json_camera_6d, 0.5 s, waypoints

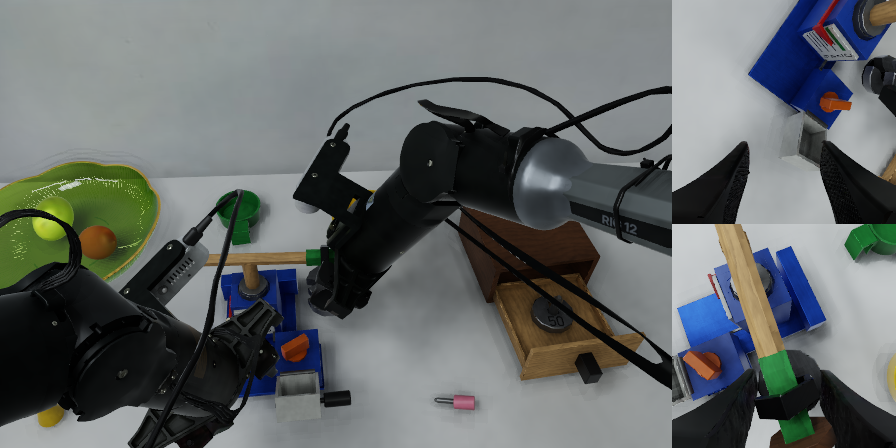R -6 58 589, -43 48 76, 34 -70 63, 44. L -82 143 488, 23 38 90, 66 -74 14, 49. Camera 540, -3 -69 -72
{"right": {"position": [-0.006, 0.058, 0.589], "rotation": [-0.838, -0.528, -0.141, 0.335, -0.700, 0.630], "gripper": 0.044}, "left": {"position": [-0.082, 0.143, 0.488], "rotation": [-0.716, -0.556, 0.422, 0.658, -0.739, 0.143], "gripper": 0.049}}

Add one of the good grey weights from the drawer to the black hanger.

{"right": {"position": [-0.006, 0.065, 0.592], "rotation": [-0.835, -0.531, -0.142, 0.331, -0.691, 0.643], "gripper": 0.039}, "left": {"position": [-0.082, 0.143, 0.487], "rotation": [-0.717, -0.554, 0.423, 0.657, -0.740, 0.144], "gripper": 0.050}}
